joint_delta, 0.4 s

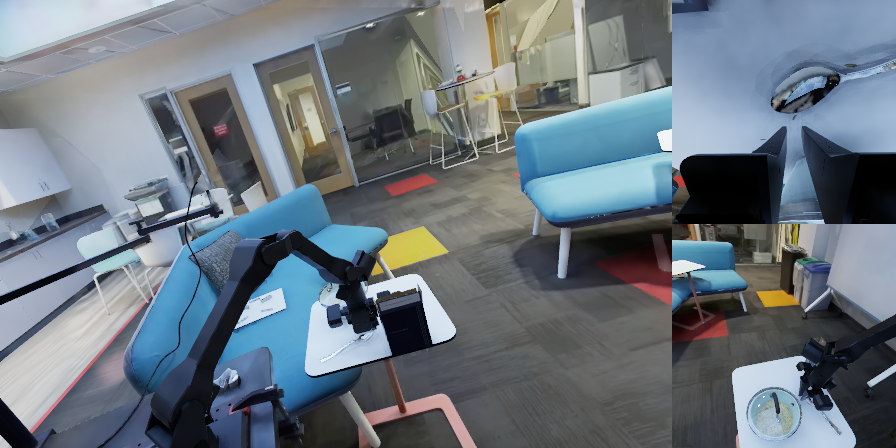R joints 38 150 96 -16 -13 145, 384 352 29, 11 38 -92, -96 26 -1, 14. Camera 256 -441 623, 16 93 -33, 92 -26 -29

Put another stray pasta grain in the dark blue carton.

R497512506506487501501
